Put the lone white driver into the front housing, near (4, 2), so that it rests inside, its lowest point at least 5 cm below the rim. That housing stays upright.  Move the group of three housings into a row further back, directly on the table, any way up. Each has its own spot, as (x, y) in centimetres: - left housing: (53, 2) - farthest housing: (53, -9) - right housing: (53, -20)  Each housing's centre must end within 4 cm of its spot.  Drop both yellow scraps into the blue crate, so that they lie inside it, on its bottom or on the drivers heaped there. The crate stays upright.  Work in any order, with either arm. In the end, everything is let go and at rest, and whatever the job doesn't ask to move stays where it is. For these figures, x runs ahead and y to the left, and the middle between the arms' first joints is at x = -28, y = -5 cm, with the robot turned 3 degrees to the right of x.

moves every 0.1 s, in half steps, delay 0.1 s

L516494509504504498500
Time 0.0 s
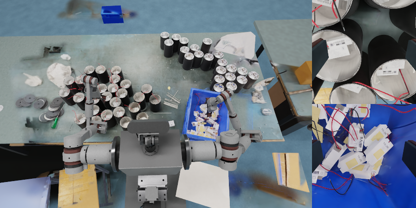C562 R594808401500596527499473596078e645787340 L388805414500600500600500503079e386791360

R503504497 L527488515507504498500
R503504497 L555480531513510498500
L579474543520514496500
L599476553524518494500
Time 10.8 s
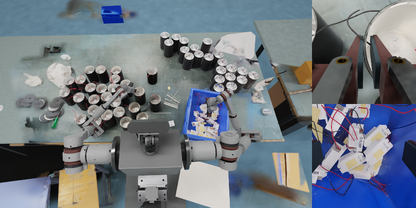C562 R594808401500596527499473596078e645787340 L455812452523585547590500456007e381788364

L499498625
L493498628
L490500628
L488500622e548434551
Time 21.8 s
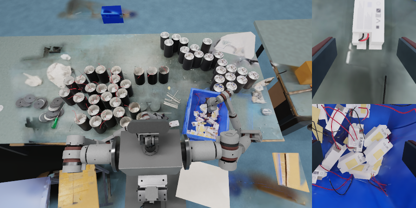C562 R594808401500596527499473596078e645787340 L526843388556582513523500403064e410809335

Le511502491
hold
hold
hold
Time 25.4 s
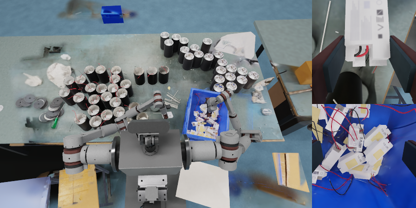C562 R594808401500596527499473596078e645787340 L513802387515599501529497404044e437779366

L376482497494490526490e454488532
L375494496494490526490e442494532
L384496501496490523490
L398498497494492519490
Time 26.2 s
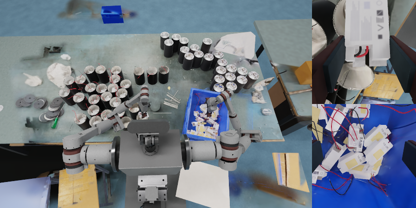C562 R594808401500596527499473596078e645787340 L471798386486599493540499409044e423777373

L492500501
hold
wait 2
L502504501498500509490
L502508501493500518490
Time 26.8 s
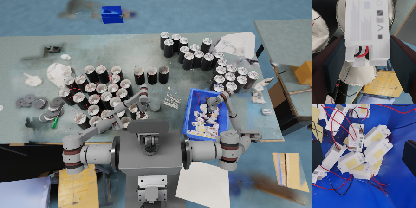C562 R594808401500596527499473596078e645787340 L469798386483598492541500409044e422776374

L503514503488500527490
L505518504484500534490
L505532504491500523490e518478510
L506544502497500510490e497496503
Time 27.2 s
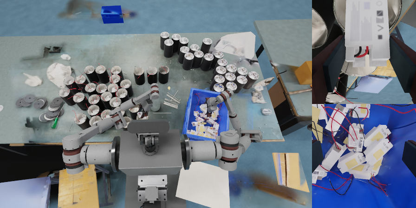C562 R594808401500596527499473596078e645787340 L470801386465592484541500409044e428772375

L500552500
L497558500
L497558500
L498558499
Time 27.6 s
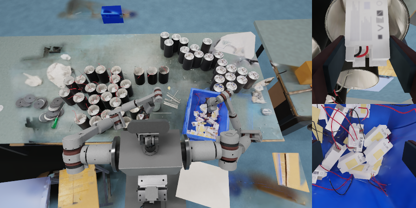C562 R594808401500596527499473596078e645787340 L471812387462591483541500409044e427774375

L498544499e501528477
L497530500e507528477
L500518497497500500514
L500506497497500500509
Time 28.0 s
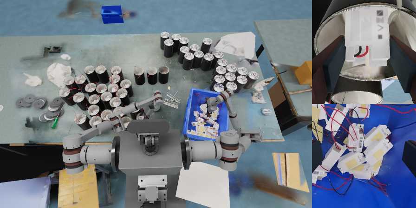C562 R594808401500596527499473596078e645787340 L469821387461591483541500409044e426778372

L500502500500500500506
hold
hold
hold
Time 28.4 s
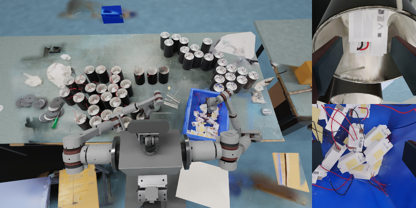C562 R594808401500596527499473596078e645787340 L470821387461591482541500409052e426779371

hold
hold
R499480502 L500480500
R499460504 L500460500
R497430516 L504430501503500497500
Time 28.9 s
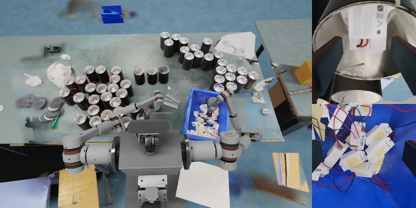C562 R594806401501596526498474596078e644786343 L469819387461590482541500409052e427778372

R495406525 L506404502
R491426542502520504500 L515410507507500482510
R490452552499540507500 L522422511512500471510
R485474558495552509491 L518446507510500479510
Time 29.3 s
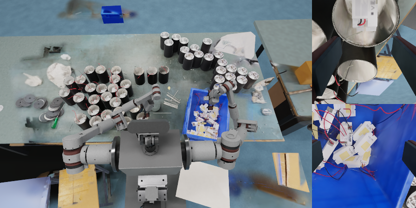C562 R594790408502596526510474596078e637780359 L472801387470594486540499409058e430773374

R485486564494558510491 L512466505506498487505
R484494568494558510488 L503484503504500493500e483486517
R484498571495558509493 Le479484519
R483498569497558510491 L497500503
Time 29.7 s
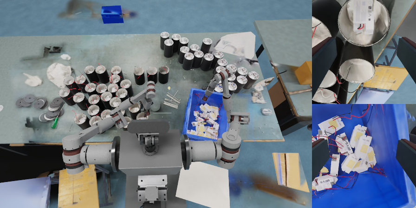C562 R591788421505598520553481583067e626777370 L474794388479597489541499409064e429771376

R484500568495560512494
R486500569494560510491e435486539
R484500571494558510494e432480539 Le487488512
R482500571494558510491 Le484486515
